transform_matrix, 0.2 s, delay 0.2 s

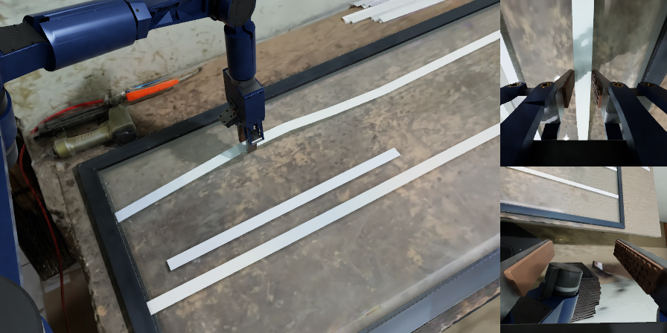R 237 -501 324, 55 7 -83, 51 -81 28, 75. L 515 305 66, -1 0 -100, 84 55 -1, 24. Camera 9 241 754, 54 7 -84, 7 -100 -4
right matrix: 0.655 0.514 0.554 0.237 0.579 -0.813 0.070 -0.501 0.486 0.275 -0.830 0.324; gripper: 0.075
left matrix: -0.548 0.836 -0.006 0.515 0.836 0.548 -0.003 0.305 0.001 -0.007 -1.000 0.066; gripper: 0.024

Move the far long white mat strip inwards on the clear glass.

right matrix: 0.655 0.514 0.554 0.238 0.578 -0.813 0.070 -0.502 0.487 0.274 -0.829 0.325
left matrix: -0.534 0.845 -0.005 0.455 0.845 0.534 -0.003 0.268 0.000 -0.006 -1.000 0.054; gripper: 0.020
